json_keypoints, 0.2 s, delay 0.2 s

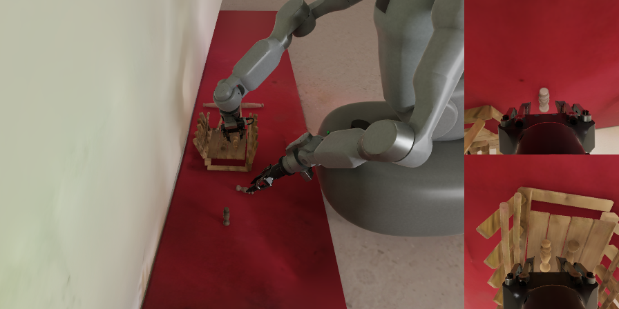R 511 -218 81, -9 -45 -89, 99 9 -14, 39. L 448 15 33, 65 -24 -72, 34 94 -1, 45. Camera 485 1060 920, 2 -81 -58, -100 -3 0
{"right": {"points": [521.3, -164.6, 188.1, 481.5, -220.6, 85.3, 540.0, -215.5, 77.0]}, "left": {"points": [370.4, 44.1, 119.1, 459.4, 45.5, 32.2, 437.1, -15.8, 33.0]}}

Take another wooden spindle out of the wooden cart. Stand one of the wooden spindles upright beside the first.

{"right": {"points": [521.0, -167.9, 178.4, 480.6, -223.7, 75.7, 540.0, -218.7, 67.2]}, "left": {"points": [379.4, 42.7, 107.7, 468.4, 46.2, 20.8, 446.6, -15.6, 20.8]}}
